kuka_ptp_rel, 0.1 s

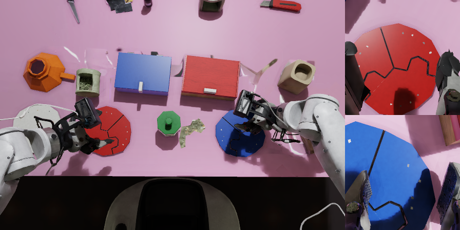R joints -64 -42 53 -84 -50 -48 38, 392 -203 19, 15 60 -78, 93 -35 -9, 70. L joints 97 -42 -79 -111 51 -38 -34, 332 198 99, 33 -64 -69, -87 -50 5, 70. Camera 229 3 925, 17 0 -98, 2 -100 0

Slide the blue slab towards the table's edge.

R: PTP_REL {A1 -2.13, A2 1.25, A3 0.15, A4 -2.96, A5 0.09, A6 1.73, A7 -0.11}
L: GRIP(70.2)
